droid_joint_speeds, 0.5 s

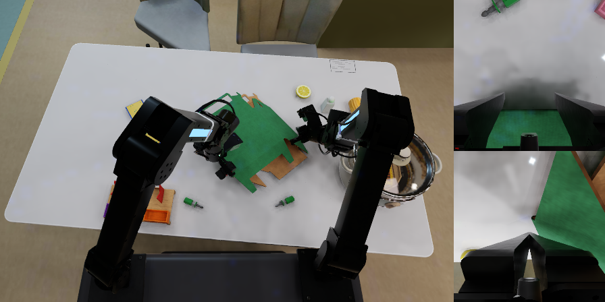R joints -15 144 67 25 -29 -31, 463 -286 24, 60 36 -72, -42 90 10, 0. L joints -36 132 77 -31 1 19, 314 24 84, 0 0 -100, 81 59 0, 70. Camera -3 -4 912, 40 -2 -92, -4 -100 0

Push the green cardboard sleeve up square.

[0.00, 0.04, 0.02, -0.04, -0.10, -0.10, 1.00, -0.02, 0.03, 0.12, -0.03, 0.00, -0.01, 0.17]
